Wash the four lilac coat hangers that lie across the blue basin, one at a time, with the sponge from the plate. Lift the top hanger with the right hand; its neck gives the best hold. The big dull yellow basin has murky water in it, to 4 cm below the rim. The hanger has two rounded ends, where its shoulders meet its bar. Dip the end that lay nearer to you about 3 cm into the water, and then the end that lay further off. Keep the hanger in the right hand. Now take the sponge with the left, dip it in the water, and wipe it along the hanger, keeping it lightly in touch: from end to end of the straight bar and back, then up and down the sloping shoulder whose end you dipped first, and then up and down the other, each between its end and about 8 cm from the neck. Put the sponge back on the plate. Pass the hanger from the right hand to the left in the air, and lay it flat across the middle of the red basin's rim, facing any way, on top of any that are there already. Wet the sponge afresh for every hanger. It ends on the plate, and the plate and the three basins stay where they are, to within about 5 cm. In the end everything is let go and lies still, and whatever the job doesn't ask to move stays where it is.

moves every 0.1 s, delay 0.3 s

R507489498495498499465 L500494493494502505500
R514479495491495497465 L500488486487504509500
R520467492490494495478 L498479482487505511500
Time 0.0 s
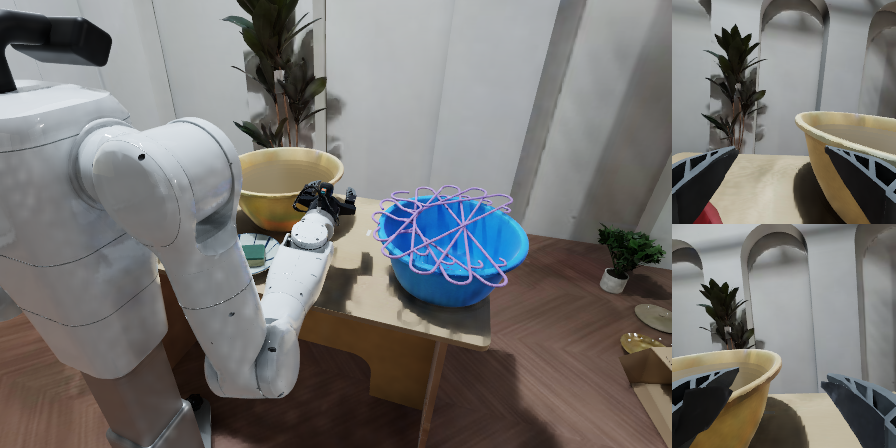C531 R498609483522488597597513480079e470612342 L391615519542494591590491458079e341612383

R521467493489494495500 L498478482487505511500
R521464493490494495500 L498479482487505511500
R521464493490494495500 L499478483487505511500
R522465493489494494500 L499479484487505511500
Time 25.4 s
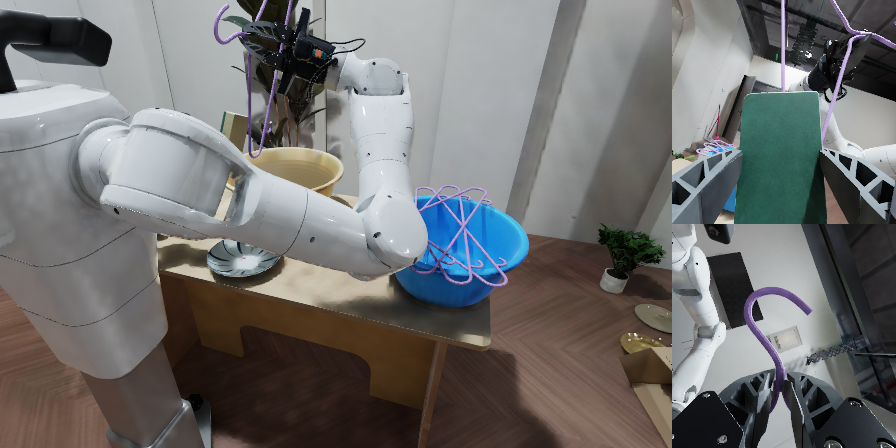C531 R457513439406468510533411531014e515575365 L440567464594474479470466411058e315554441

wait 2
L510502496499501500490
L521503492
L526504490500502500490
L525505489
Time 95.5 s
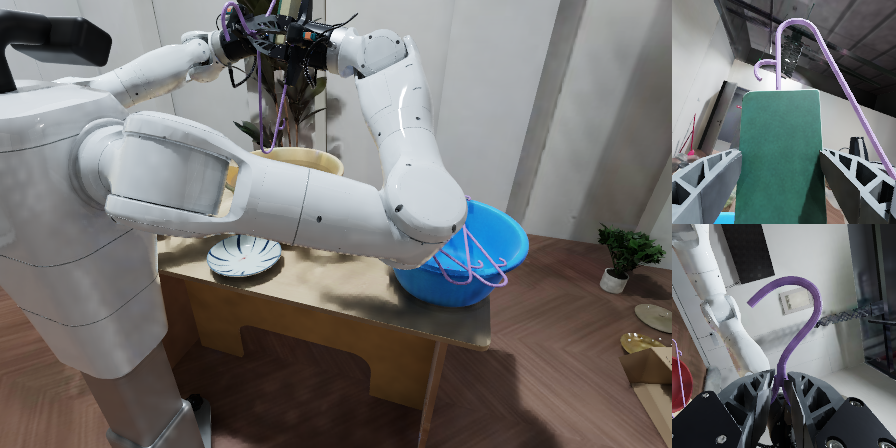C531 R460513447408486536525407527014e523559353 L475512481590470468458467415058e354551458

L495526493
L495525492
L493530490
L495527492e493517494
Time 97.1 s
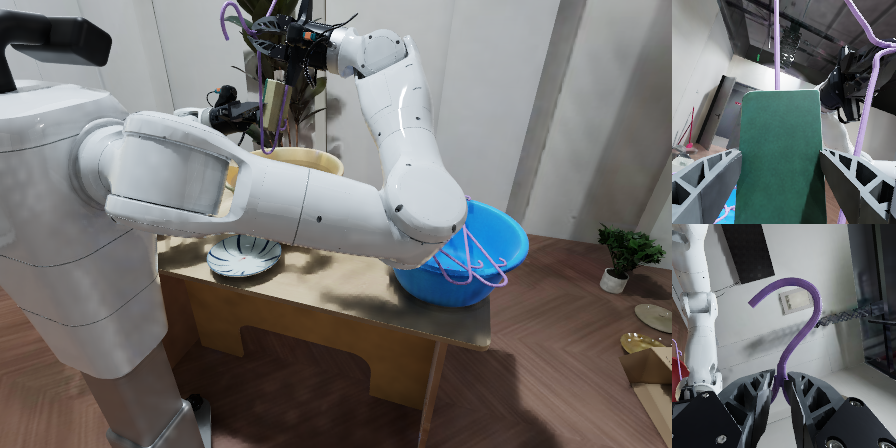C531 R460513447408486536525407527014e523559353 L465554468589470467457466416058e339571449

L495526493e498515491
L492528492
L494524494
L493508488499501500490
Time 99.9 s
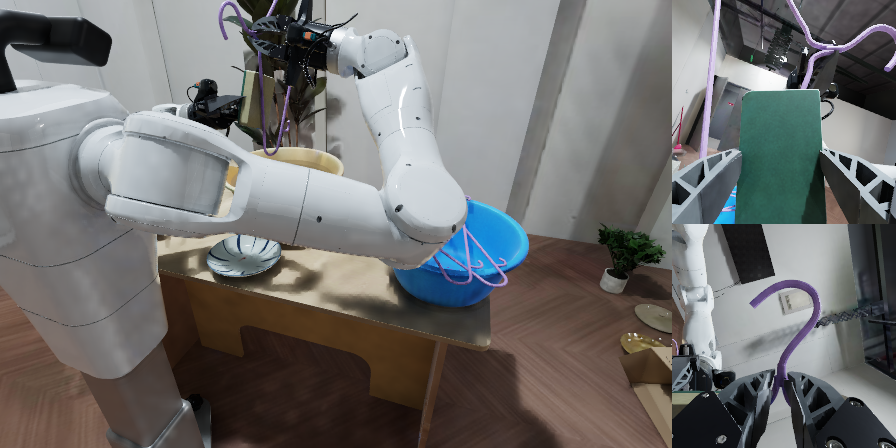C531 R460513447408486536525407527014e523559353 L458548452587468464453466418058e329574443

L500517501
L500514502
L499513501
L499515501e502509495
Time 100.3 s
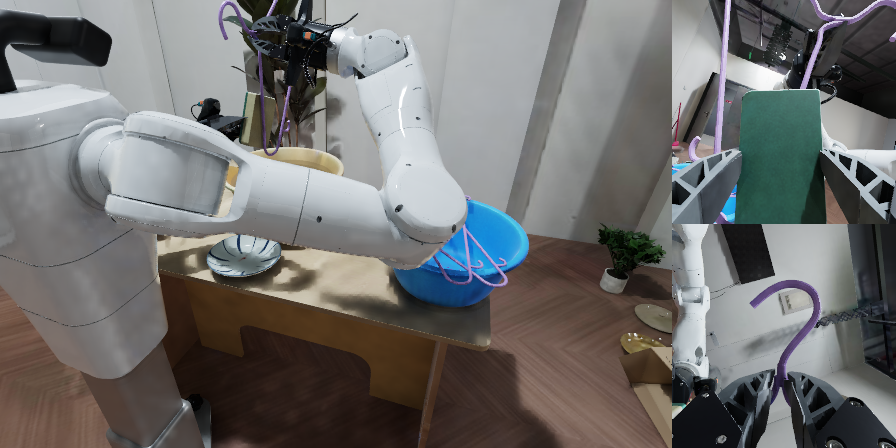C531 R460513447408486536525407527014e523559353 L458557452587468463452466419058e330576442

L500512500e503509496
L500509501
L499508501
L499508501
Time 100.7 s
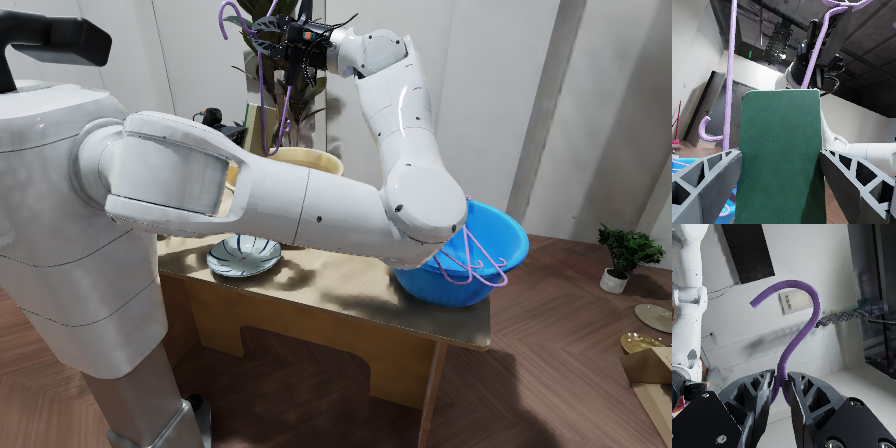C531 R460513447408486536525407527014e523559353 L458561453587468462452466419058e330578441

L500508501
L500508500
L500505500
L500502500
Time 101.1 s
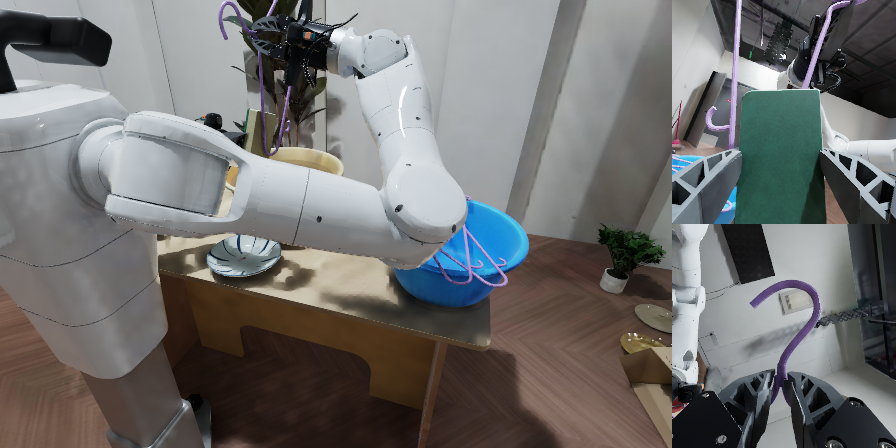C531 R460513447408486536525407527014e523559353 L457564453587468463452466419058e330580440

hold
hold
L499488507499501499490
L498474513499502499490
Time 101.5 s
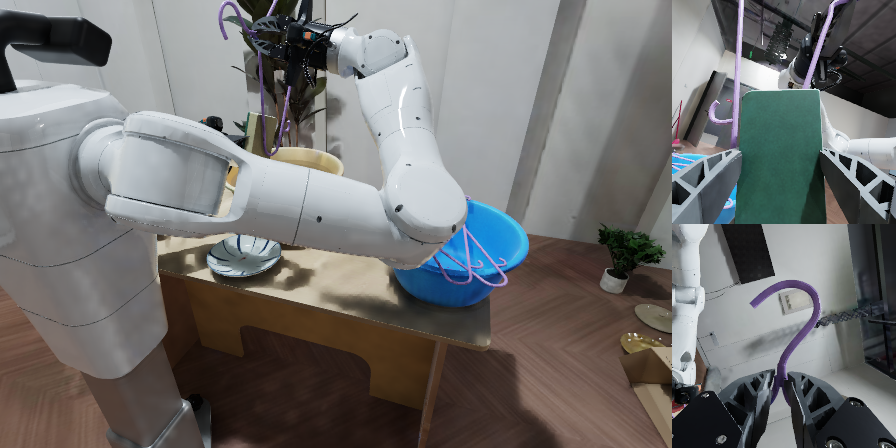C531 R460513447408486536525407527014e523559353 L457566453587467463452466419058e331580441

L500458519
L503451520501501498490
L508447519
L511446518
L512445516501500499490
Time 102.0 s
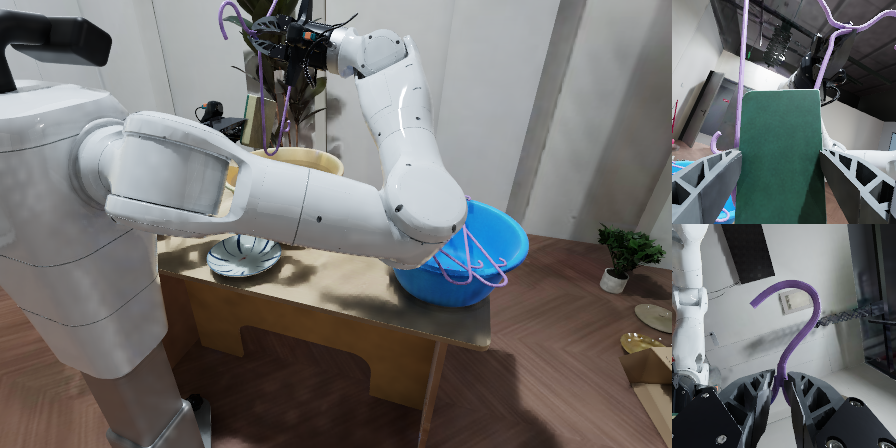C531 R460513447408486536525407527014e523559353 L458553459586466461450465421058e334576444

L512445516e524488514
L512446516e527487513
L511445517500500499490
L511444517
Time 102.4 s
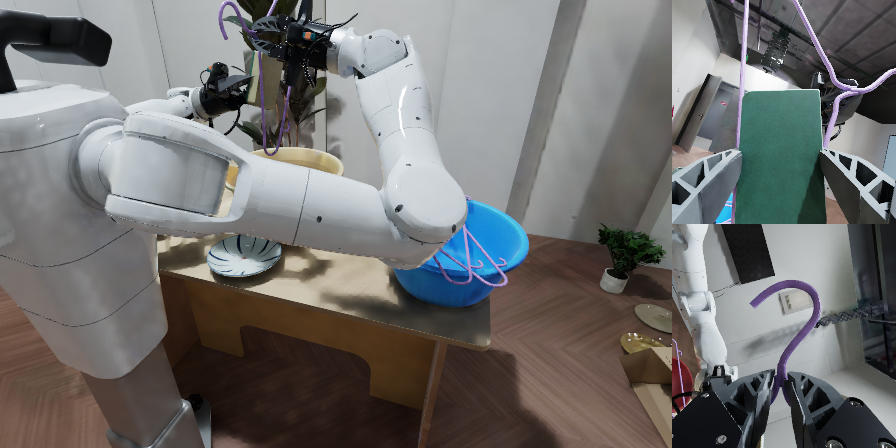C531 R460513447408486536525407527014e523559353 L462535465585466460449465421058e340571449

L512444516
L512445516
L512445516
L513445516
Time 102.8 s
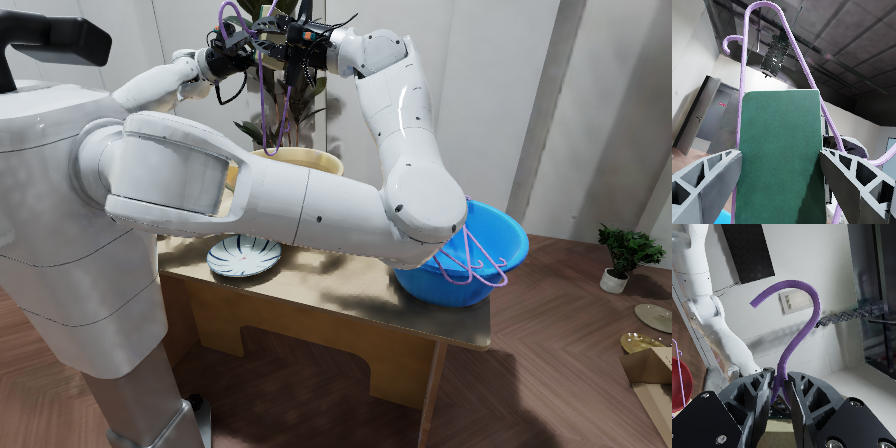C531 R460513447408486536525407527014e523559353 L467514471585466460449464422058e351564454

L513444514501500499490e537465504
L515449511e537465501
L517451509
L516463505
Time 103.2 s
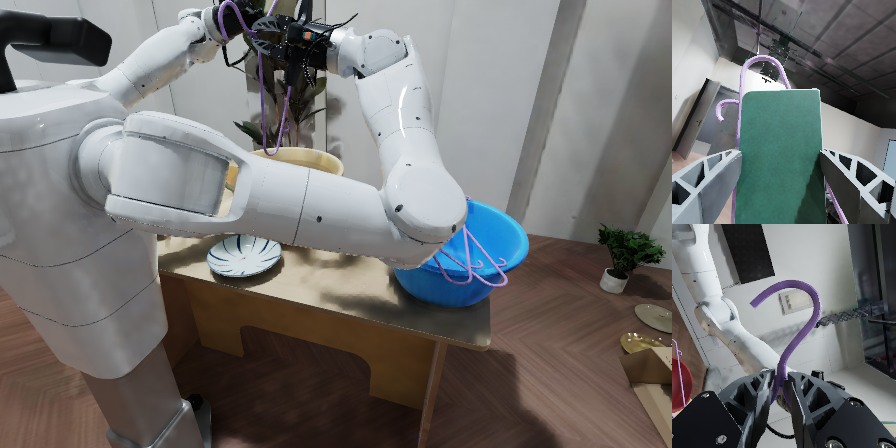C531 R460513447408486536525407527014e523559353 L473494477585466460449465422058e363551458

L514473502500500500490
L502498494
L491517484
L489520485
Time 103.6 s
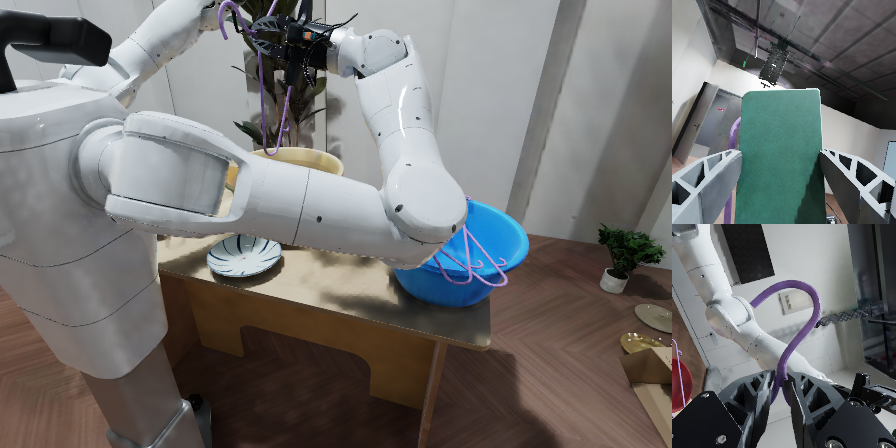C531 R460513447408486536525407527014e523559353 L480477480585465459448465422058e374540457

L489521483
L486523480
L489520484
L489520483
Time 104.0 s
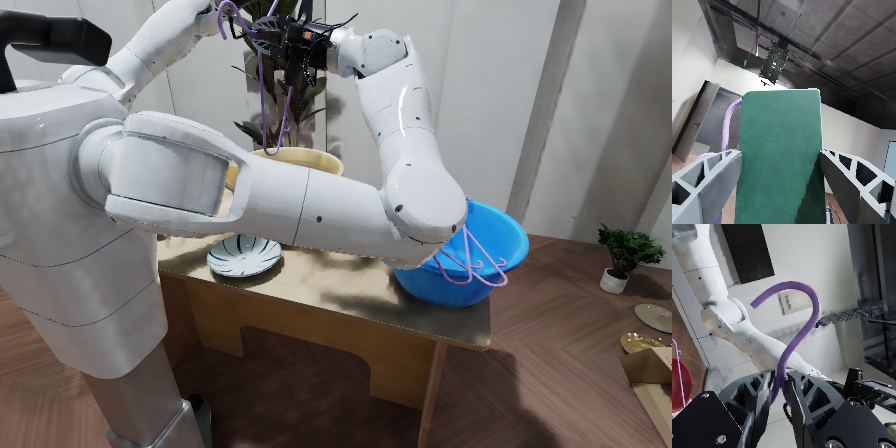C531 R460513447408486536525407527014e523559353 L477483474585465460449465422058e369547458

L487523481500501499490
L489520484
L490520484
L487523480
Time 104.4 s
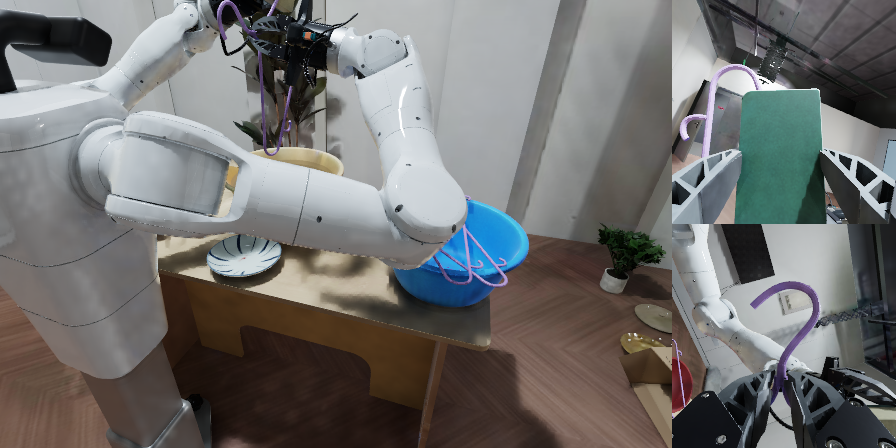C531 R460513447408486536525407527014e523559353 L473491468585465460448465422058e362555457

L489521484
L500501497
L508484510
L511477515500501499490
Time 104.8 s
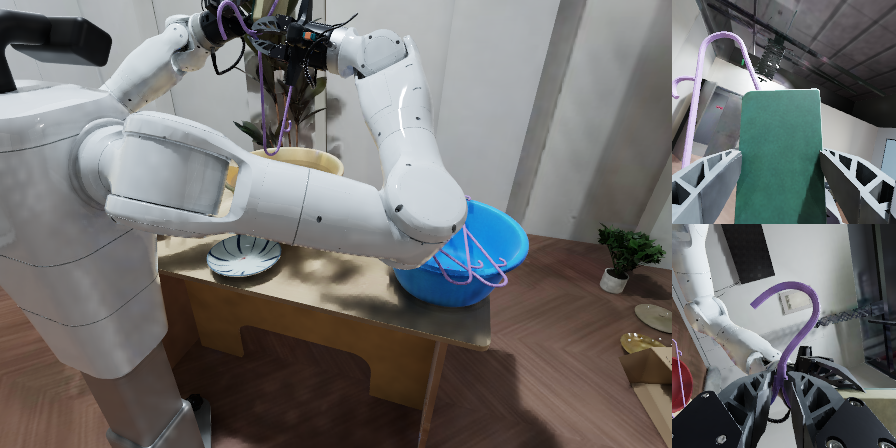C531 R460513447408486536525407527014e523559353 L468499462584465459448465422058e355562456

L512477515
L513478515
L512478515
L512478516500501500490
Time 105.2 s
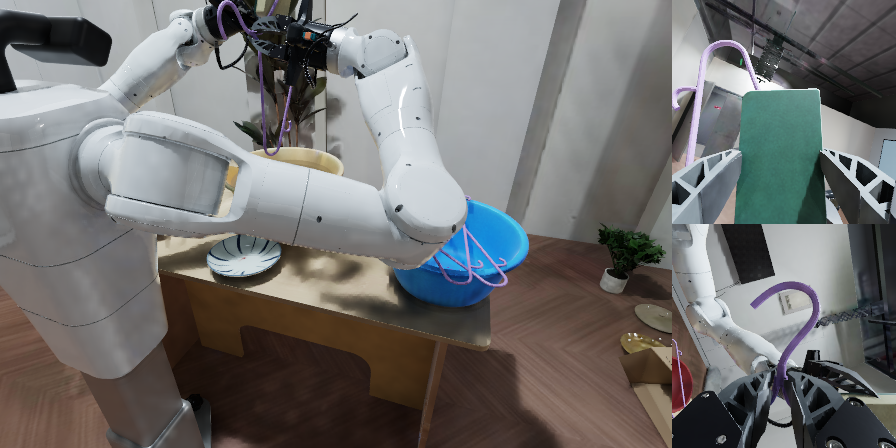C531 R460513447408486536525407527014e523559353 L472493466583464458447465423058e360558457

L512477516
L512477516
L512477515
L512477515500501500490
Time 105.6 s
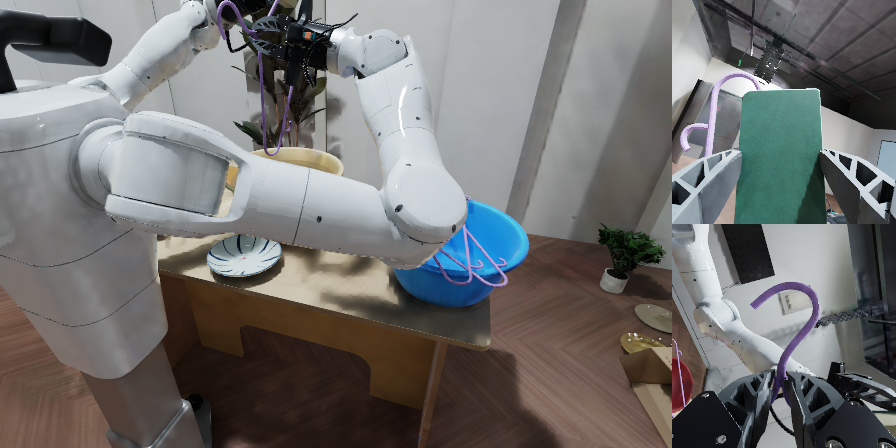C531 R460513447408486536525407527014e523559353 L477485472583464457445465424058e369548457

L512478516
L508486511
L503494505
hold
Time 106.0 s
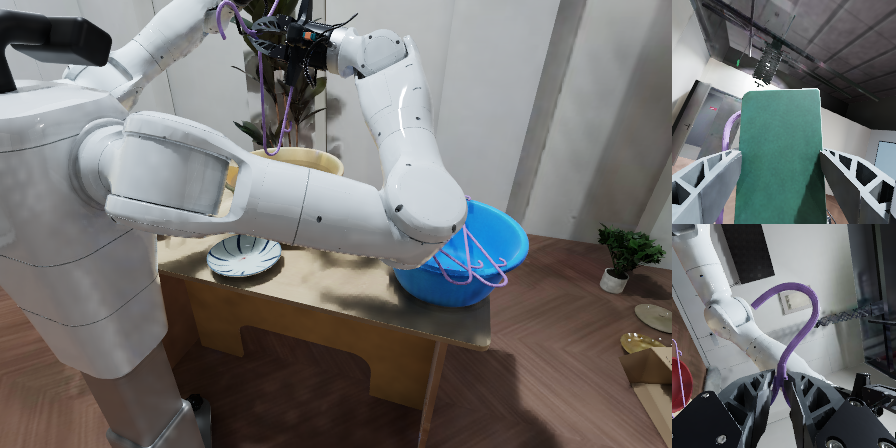C531 R460513447408486536525407527014e523559353 L481478477582464456444465425058e377539457

hold
hold
hold
hold
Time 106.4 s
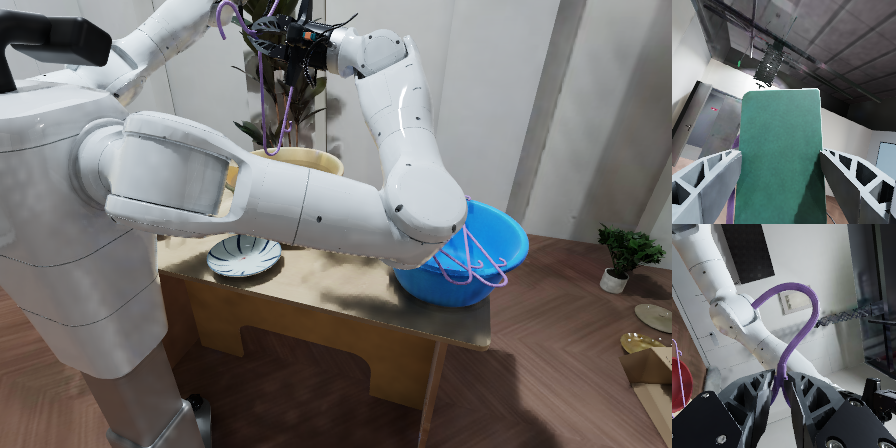C531 R460513447408486536525407527014e523559353 L482475480582464457445465424058e380534455

hold
L490508507
L479517514
L477520518
L480524513500499503490
L480528509501498505490
L480529509501498505490
L485532501502498507490
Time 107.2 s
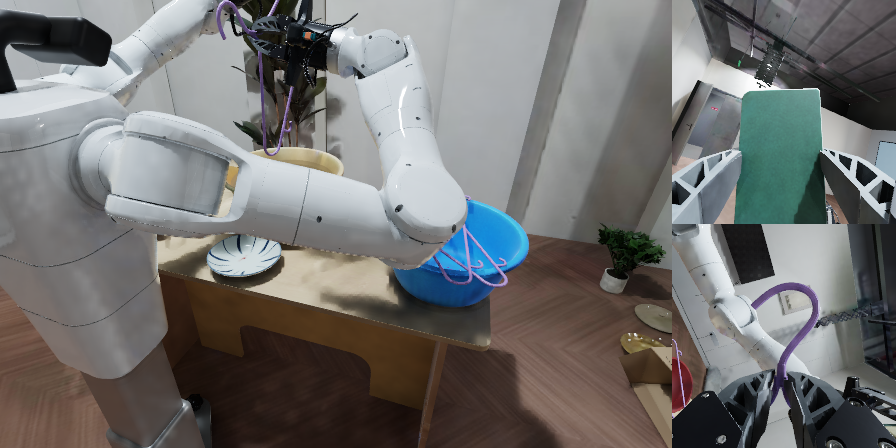C531 R460513447408486536525407527014e523559353 L475481484583465456445465424058e375537457

L489535494503497509490
L490535491503497509490
L490534490503497510490
L490535490503497510490
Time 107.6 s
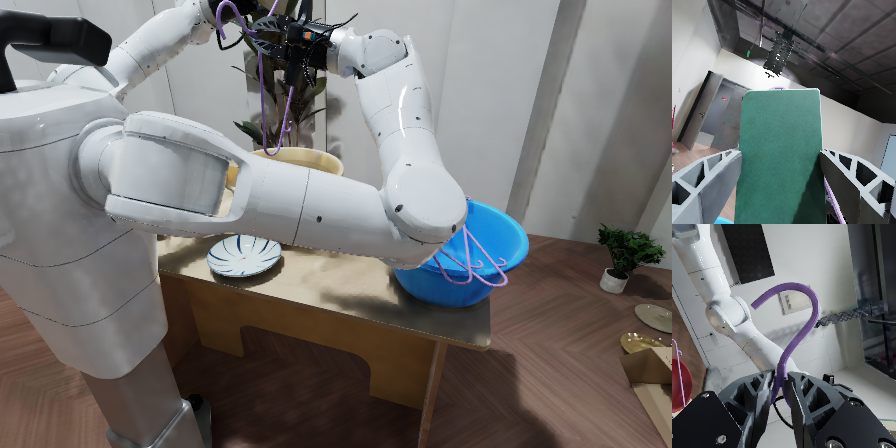C531 R460513447408486536525407527014e523559353 L467494486588475459453462421058e363544458

L490534490503497510490
L491536490503497510490
L490535489503497510490
L491535490503497510490e472501494
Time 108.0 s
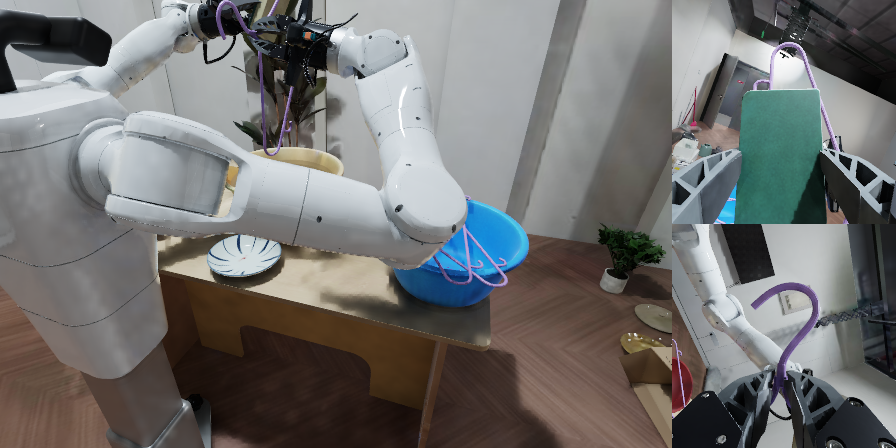C531 R460513447408486536525407527014e523559353 L464506483592488463461460417058e353549458

L491535490503497510490e472498493
L491536490504496511490
L490534489503497511490
L490535489503497510490
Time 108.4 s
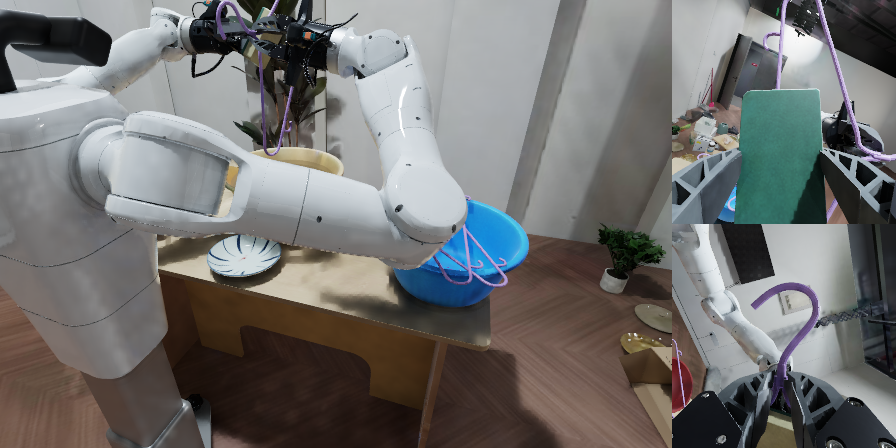C531 R460513447408486536525407527014e523559353 L460520480594502467471459414058e343552456

L490535490503496510490
L490535489503497510490
L490534489503497510490e481493492
L491536490503497511490e481491491
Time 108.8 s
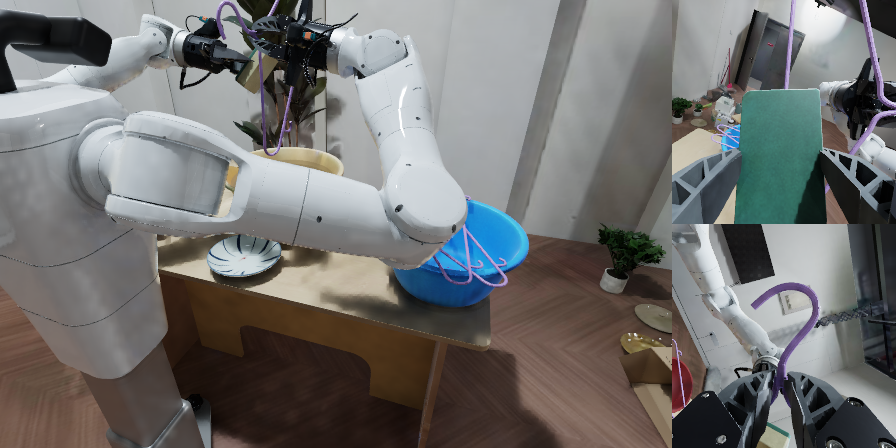C531 R460513447408486536525407527014e523559353 L456534476595518473482460410058e334552453

L490534490503497511490
L490533489503497510490
L490533489503497510490
L490535489503497510490
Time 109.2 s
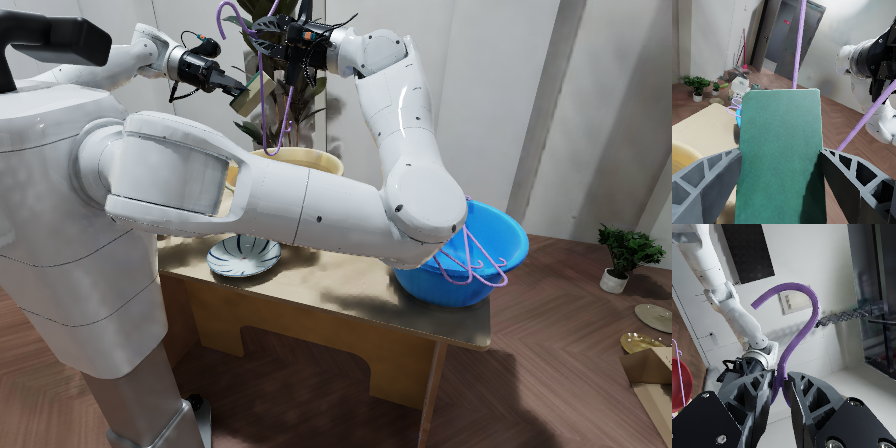C531 R460513447408486536525407527014e523559353 L452548473592533479493462408058e327551449

L490535489503497510490
L490535489502497511490e489493493
L490535488502497510490e491492494
L490534490504496510490
